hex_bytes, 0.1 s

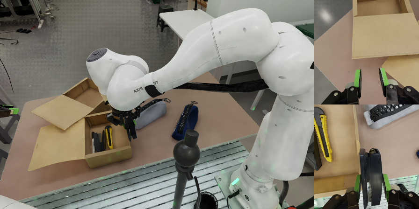R -119 595 499, 17 98 6, 94 -18 30, 37. L -599 533 525, 34 70 62, 88 0 -48, 31. Camera 741, 0 69 72, 100 0 0

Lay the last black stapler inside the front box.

8837007B67A77FF801FFF800800800800800800A3F
